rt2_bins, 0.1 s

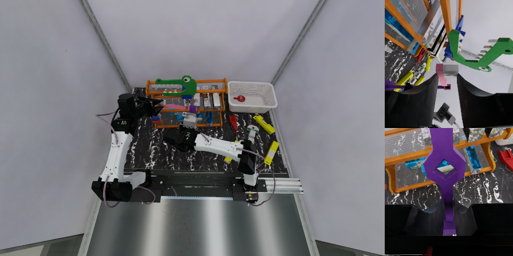R 261 51 226, 90 -12 -42, -15 -99 -3, 16. L 338 202 354, 83 -40 -40, 41 -7 91, 35. Camera -152 17 975, 49 2 -87, 3 -100 -1

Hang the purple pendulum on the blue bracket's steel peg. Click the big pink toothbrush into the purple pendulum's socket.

0 128 128 128 128 128 128 255 128 128 128 128 128 128 255
